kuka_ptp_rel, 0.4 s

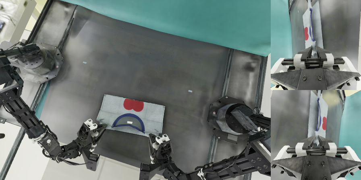R joints 55 18 30 -58 64 69, -182 -137 70, 50 58 -64, 71 15 69, 11. L joints -48 33 6 54 73 -62, -203 66 67, 61 -49 -62, -71 1 -71, 12. Camera -167 -59 804, 22 6 -97, 29 -96 1

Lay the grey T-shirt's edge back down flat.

R: PTP_REL {A1 0.89, A2 2.96, A3 -1.51, A4 -0.14, A5 1.29, A6 0.34}
R: GRIP(0.0)
L: PTP_REL {A1 -0.55, A2 2.55, A3 -2.01, A4 0.16, A5 1.21, A6 0.81}
L: GRIP(0.0)
